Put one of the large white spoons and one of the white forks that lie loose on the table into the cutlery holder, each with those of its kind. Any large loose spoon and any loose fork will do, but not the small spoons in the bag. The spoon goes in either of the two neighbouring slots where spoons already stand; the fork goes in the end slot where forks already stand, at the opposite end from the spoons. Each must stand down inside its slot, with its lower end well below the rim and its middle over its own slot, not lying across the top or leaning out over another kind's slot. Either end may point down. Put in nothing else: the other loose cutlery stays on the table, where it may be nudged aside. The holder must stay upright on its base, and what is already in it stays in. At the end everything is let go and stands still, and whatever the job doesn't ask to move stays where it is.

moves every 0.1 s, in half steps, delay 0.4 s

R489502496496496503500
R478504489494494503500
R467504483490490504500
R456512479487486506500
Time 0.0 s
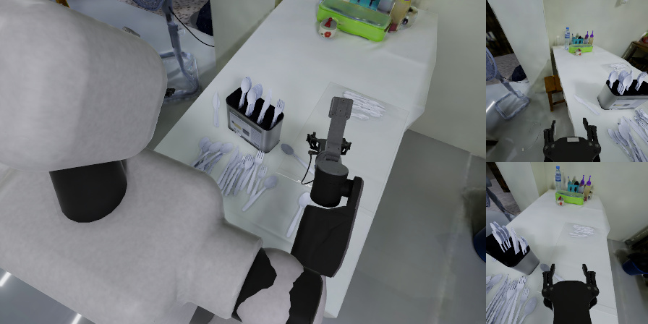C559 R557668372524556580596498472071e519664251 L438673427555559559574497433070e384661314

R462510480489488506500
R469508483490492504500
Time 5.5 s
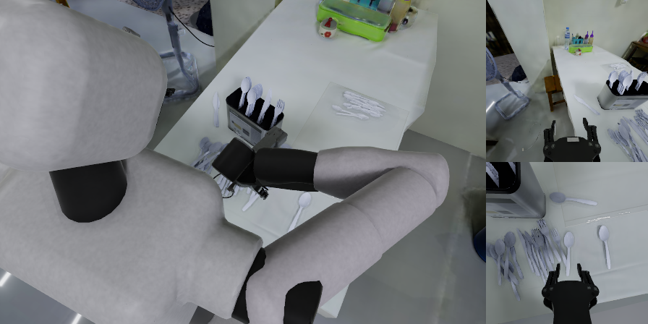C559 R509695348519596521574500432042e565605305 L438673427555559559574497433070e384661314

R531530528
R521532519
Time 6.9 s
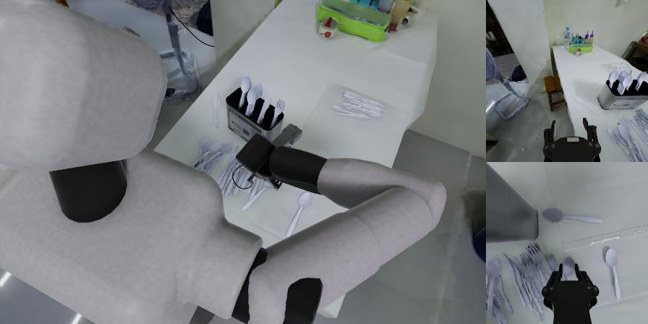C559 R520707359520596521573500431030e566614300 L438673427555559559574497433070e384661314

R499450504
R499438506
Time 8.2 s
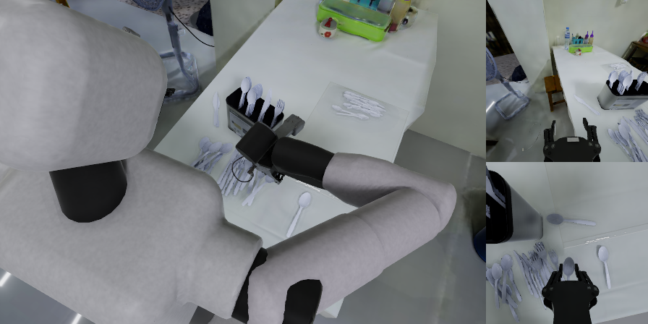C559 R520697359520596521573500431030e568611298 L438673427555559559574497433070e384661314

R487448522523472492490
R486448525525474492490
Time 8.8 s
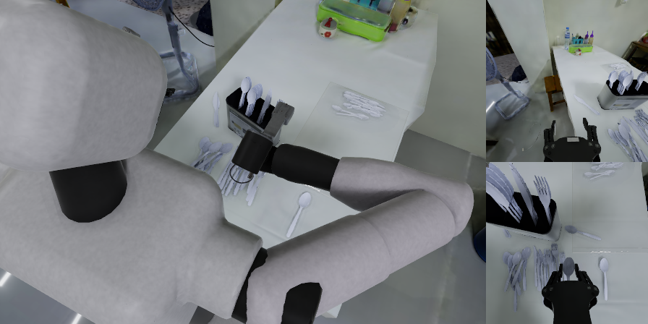C559 R517685364519588544587505451030e571606295 L438673427555559559574497433070e384661314

R479448536529478493490
R476446538530480495490
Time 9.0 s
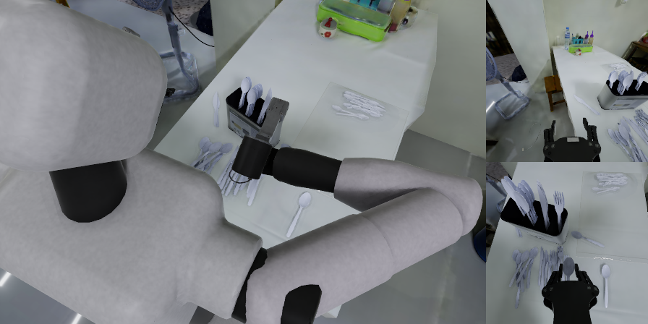C559 R515680366516583554592507461030e572603294 L438673427555559559574497433070e384661314

R476446540532484495490
R473444547534486495490
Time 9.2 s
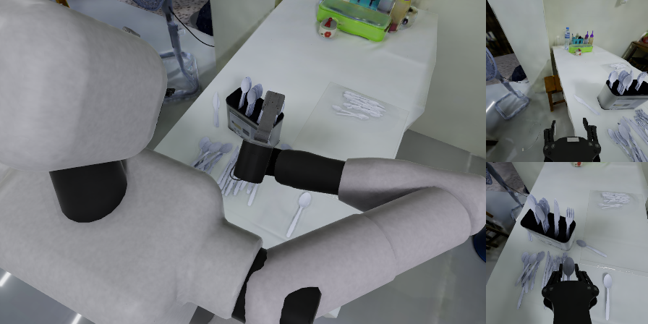C559 R513674370513576564595509470030e572600293 L438673427555559559574497433070e384661314

R469448547534488495490
R470448553536494494490
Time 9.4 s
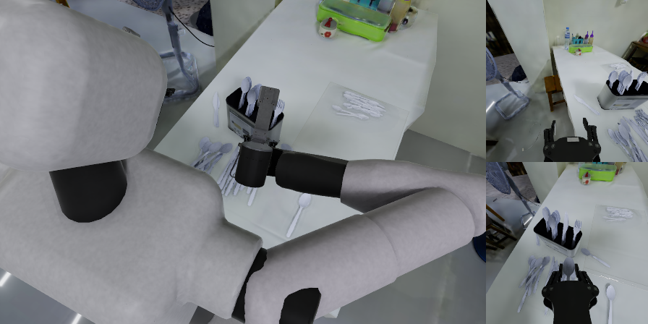C559 R511668374509568573597510478030e573599293 L438673427555559559574497433070e384661314

R470452553534498495490
R468458554531502493490
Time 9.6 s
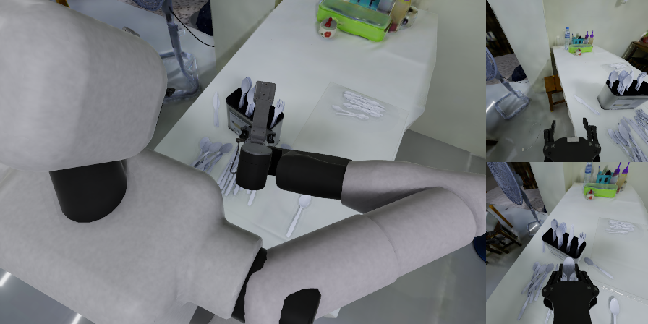C559 R508662379507558581598510485030e573599293 L438673427555559559574497433070e384661314

R470460555531504493490
R468464556531506493490
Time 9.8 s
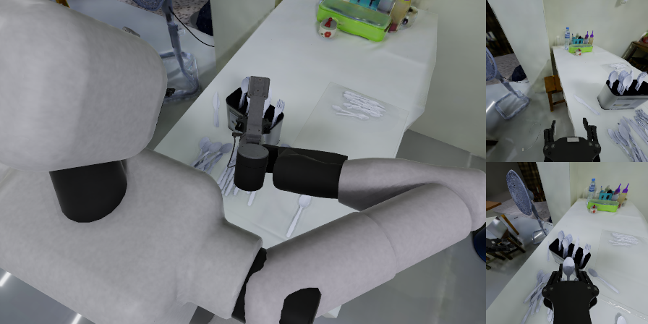C559 R505656384505547588599510490030e571599296 L438673427555559559574497433070e384661314

R472468555531510491490e453552546
R472472555529510489490e452576532
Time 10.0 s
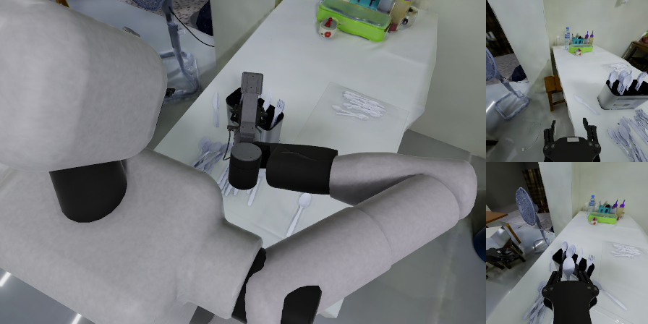C559 R503650390506535593599508491030e569601300 L438673427555559559574497433070e384661314

R477480556525512492490
R481486560519512493490
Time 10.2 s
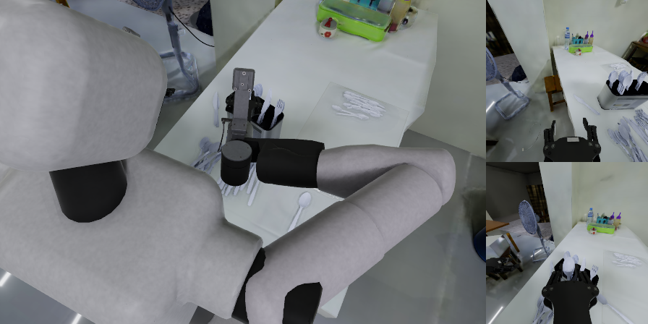C559 R500646396509523597599507489030e565603306 L438673427555559559574497433070e384661314

R483494561514510496490e448566514
R489500558510506496490e457554509
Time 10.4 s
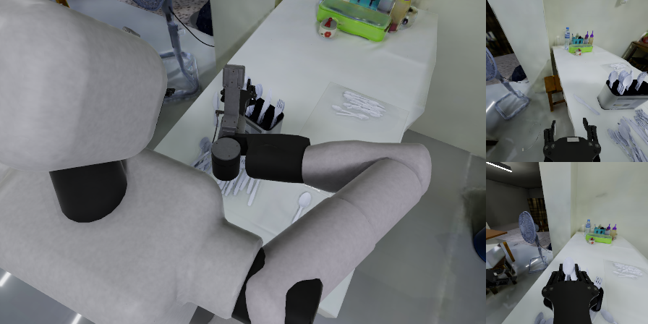C559 R498641401513511599599504487030e560609310 L438673427555559559574497433070e384661314

R496518551504504499490
R499530533
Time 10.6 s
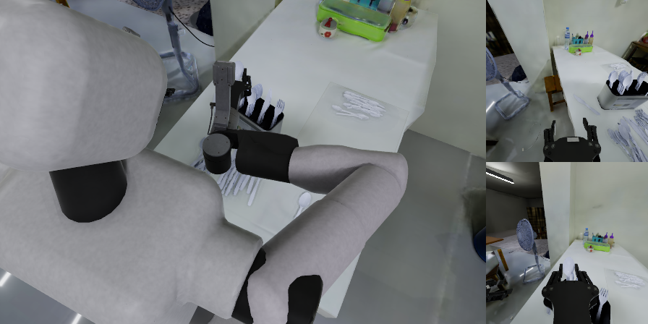C559 R495638407517501599599502483030e555617312 L438673427555559559574497433070e384661314

R497536519e478546487
R497556505e478560473
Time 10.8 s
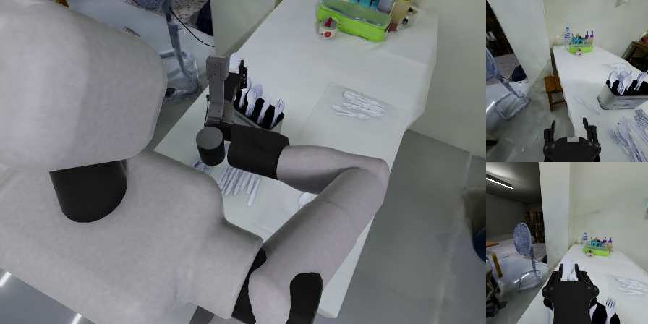C559 R494637414519496598598501481030e550622314 L438673427555559559574497433070e384661314

R501576494
R499578492
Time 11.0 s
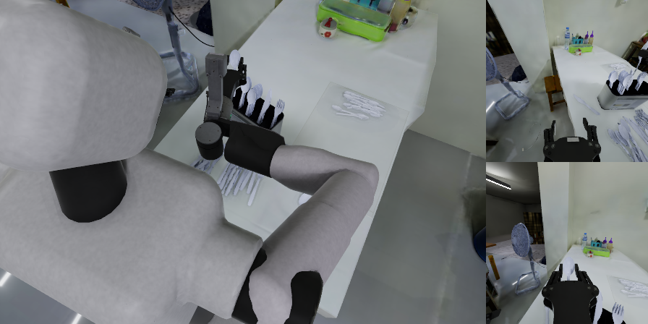C559 R494639418521495598598501479030e547626314 L438673427555559559574497433070e384661314

R497568492e475550472
R497546494e479546471
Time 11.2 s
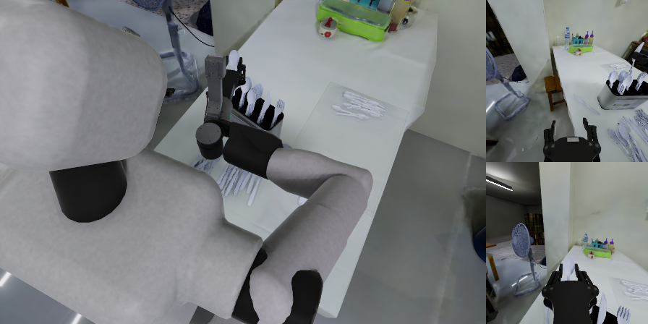C559 R493642420520493598598500480030e545630313 L438673427555559559574497433070e384661314

R501546494
R500536498
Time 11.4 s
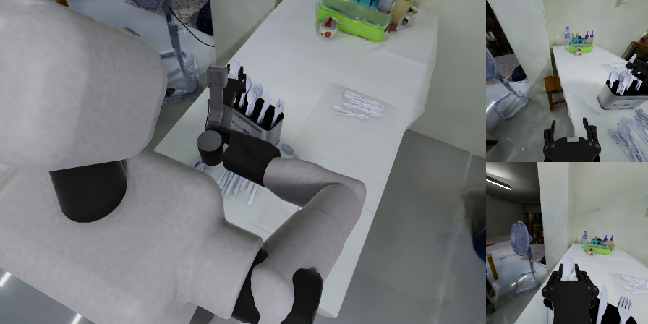C559 R493650419521494598598501479030e544635311 L438673427555559559574497433070e384661314

R498534498
R497528496e482530477
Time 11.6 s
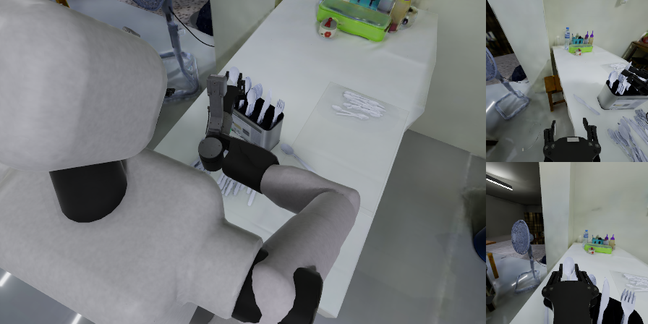C559 R493655419520494598598500480030e542639309 L438673427555559559574497433070e384661314

R495522497e482532475
R501526496
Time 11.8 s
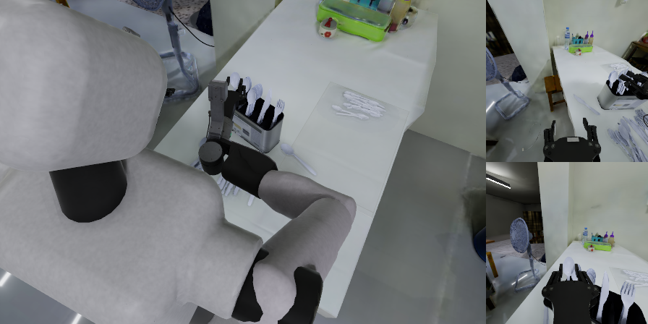C559 R493659418521494598598501479030e540641307 L438673427555559559574497433070e384661314

R500518498
R498514500
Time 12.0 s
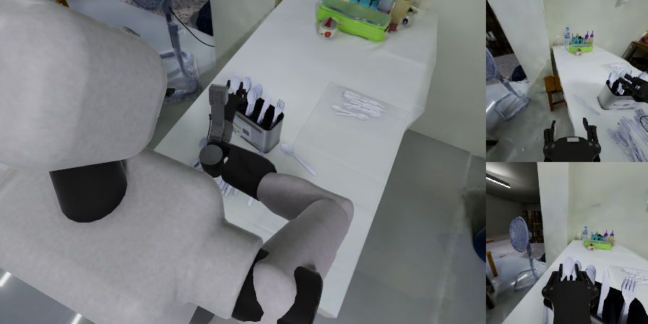C559 R493662418520494598598500480030e539643306 L438673427555559559574497433070e384661314

R498514500e486518486
R496514499e485520482
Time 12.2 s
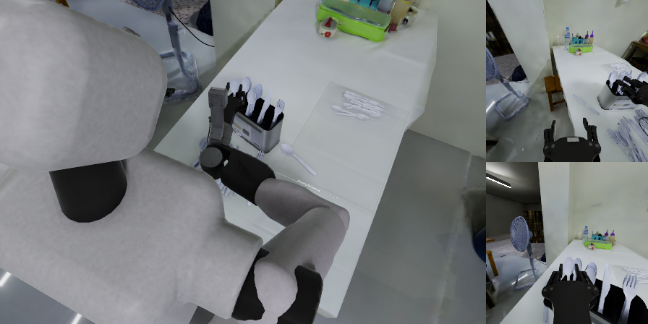C559 R493664418521494598598500479030e538646304 L438673427555559559574497433070e384661314

R502514498
R500506500
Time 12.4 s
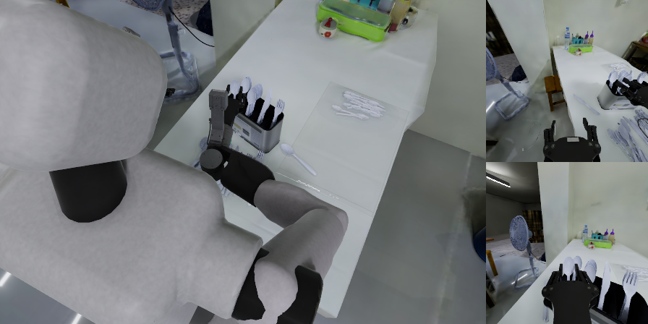C559 R493666417521495598598501479030e537647303 L438673427555559559574497433070e384661314

hold
hold
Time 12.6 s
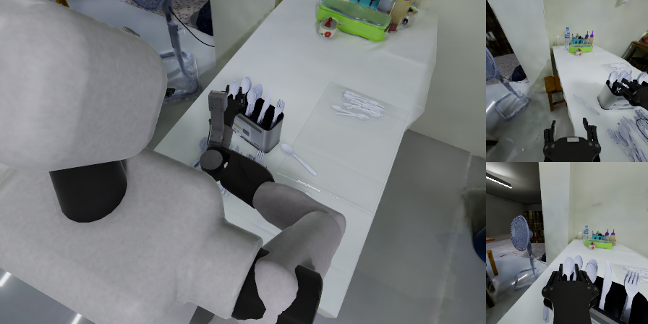C559 R493667418520494598598500480030e536648302 L438673427555559559574497433070e384661314

hold
hold
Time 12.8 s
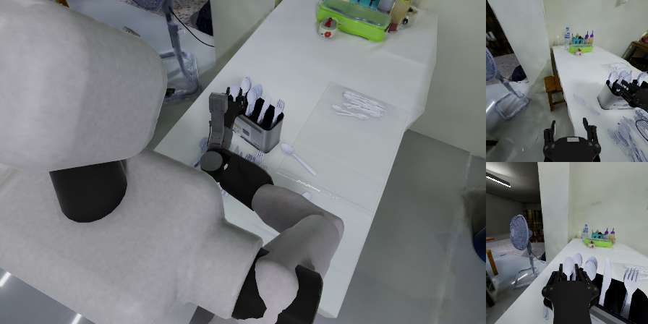C559 R493668417521495598598501479030e535649301 L438673427555559559574497433070e384661314

hold
R500500500500500500514
R500500500500500500514
R500500500500500500512
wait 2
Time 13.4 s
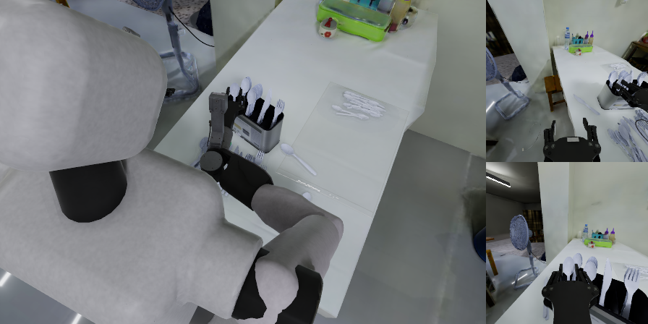C559 R493668417521495598598501479031e535649301 L438673427555559559574497433070e384661314

hold
hold
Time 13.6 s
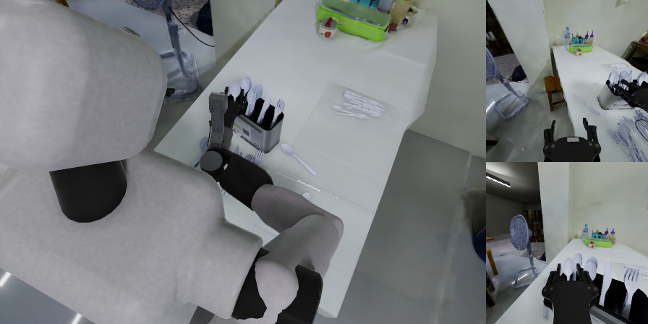C559 R493668417521495598598501479041e535649301 L438673427555559559574497433070e384661314

R498496490
R497492478
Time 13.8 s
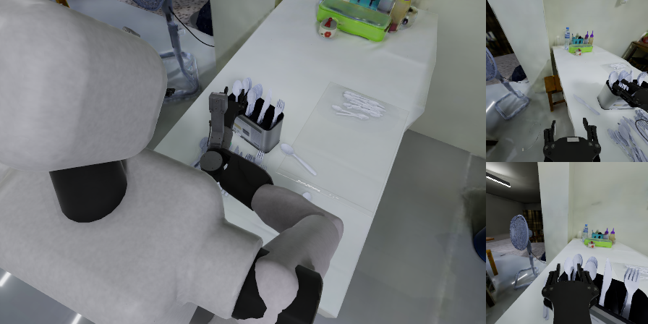C559 R493668417521495598598501479043e535649301 L438673427555559559574497433070e384661314

R499490456496498499500
R502492439493496495500e532512448
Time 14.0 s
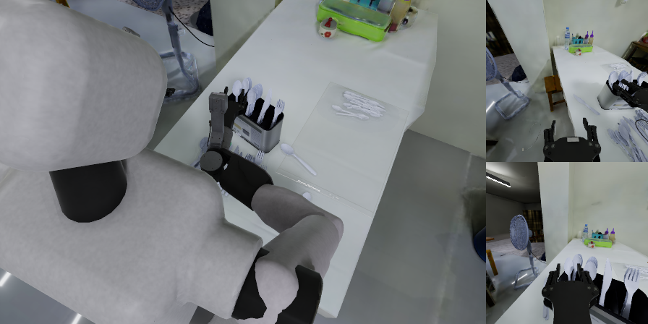C559 R493668417521495598598501479043e535649301 L438673427555559559574497433070e384661314

R508498434486492490500e547506436
R514510435476488488500
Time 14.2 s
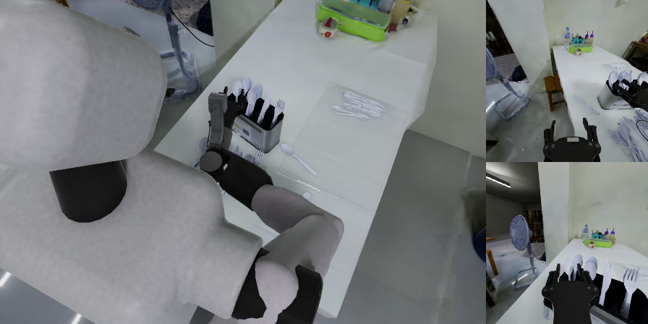C559 R492667416521494598598501479043e536649300 L438673427555559559574497433070e384661314

R517506443473484484527
R516502449475482482527
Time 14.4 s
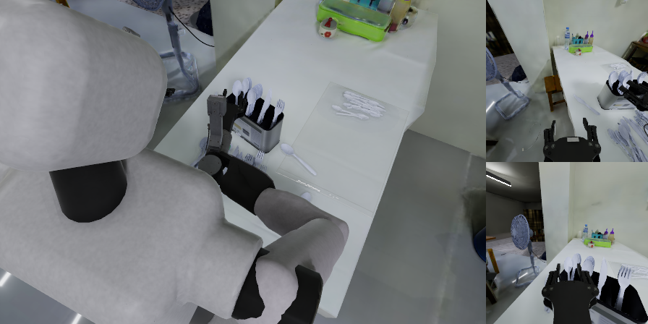C559 R492666412519495598598499480043e539649297 L438673427555559559574497433070e384661314

R517502453477482481517e558466458
R517504453475482482500e552466459
